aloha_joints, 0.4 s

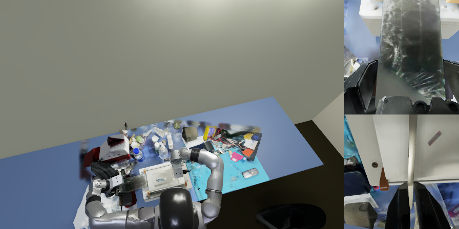R joints -111 -36 98 5 -1 -26 61, 277 -6 122, 14 4 -99, -13 99 2, 7. L joints 25 104 -9 18 -61 -37 -71, 181 267 105, 13 -67 -73, -98 -19 -1, 72. Camera -87 11 1150, 56 -2 -82, -6 -100 -2
[0.436, 1.818, -0.153, 0.309, -1.072, -0.641, -1.245, 0.89, -1.945, -0.626, 1.707, 0.094, -0.011, -0.446, 1.061, 0.08]

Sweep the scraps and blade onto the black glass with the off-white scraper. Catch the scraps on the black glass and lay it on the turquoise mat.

[0.436, 1.818, -0.153, 0.309, -1.072, -0.641, -1.245, 0.73, -1.927, -0.615, 1.717, 0.081, -0.034, -0.425, 1.048, 0.00]
